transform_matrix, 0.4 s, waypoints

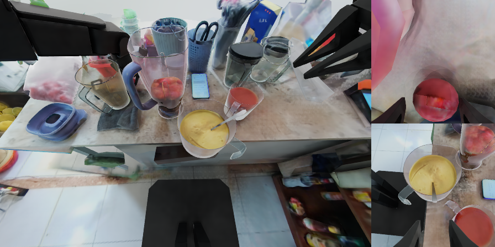R 399 -182 257, -7 70 -71, 100 10 -1, 28. L 641 262 36, 10 19 -98, -61 -76 -21, 55. Base. Camera 217 25 381, 50 0 -86, -1 -100 0
right matrix: -0.063 0.995 -0.073 0.399 0.707 0.097 0.700 -0.182 0.704 -0.008 -0.710 0.257; gripper: 0.028
left matrix: 0.786 -0.611 0.095 0.641 -0.617 -0.764 0.187 0.262 -0.042 -0.206 -0.978 0.036; gripper: 0.055
base: 0.000 0.000 0.000

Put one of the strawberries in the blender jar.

right matrix: -0.069 0.995 -0.070 0.399 0.703 0.099 0.704 -0.182 0.708 -0.001 -0.707 0.257; gripper: 0.030
left matrix: 0.785 -0.612 0.098 0.640 -0.619 -0.762 0.190 0.261 -0.042 -0.210 -0.977 0.031; gripper: 0.056
